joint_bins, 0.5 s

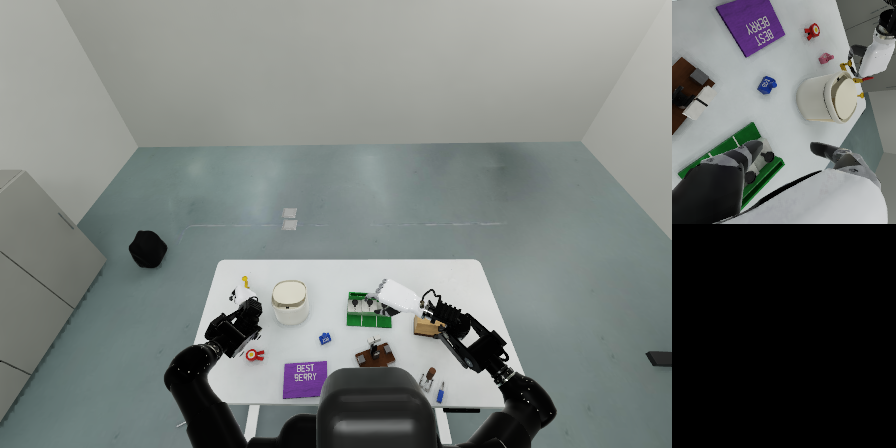R joints 45 -38 48 90 -117 4 27, 436 -75 195, 5 70 -72, 45 62 64, 42, tips -25 130 203, -31 186 213, -39 127 163, -60 130 156, -81 134 150. L joints -71 38 8 -65 99 -23 30, 524 395 36, -4 34 -94, 100 -7 -7, 23, tips 28 115 189, 30 175 200, 37 127 148, 58 132 141, 79 136 135. Camera -72 22 1126, 69 1 -73, -2 -100 -3

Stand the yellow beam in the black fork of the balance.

128 128 129 129 128 129 127 125 128 128 128 128 128 128 128 128 128 128 128 128 128 128 128 120 137 119 112 135 121 127 0 128 128 128 128 128 128 128 128 128 128 128 128 128 128 128
